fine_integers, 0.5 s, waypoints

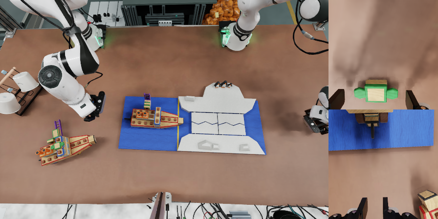R 576 -327 174, 0 -1 -100, 100 -7 0, 26. L 589 871 16, -9 25 -96, -93 -36 0, 88. Camera 826 30 936, -33 -2 -94, 0 100 -2
57627,-32698,17419,22903,21425,-96,2616,58866,87138,1626,-24526,16753,3280,8838

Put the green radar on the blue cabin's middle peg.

57628,-32698,17410,22896,21433,-87,2640,58841,86991,1700,-24561,16798,3335,4863
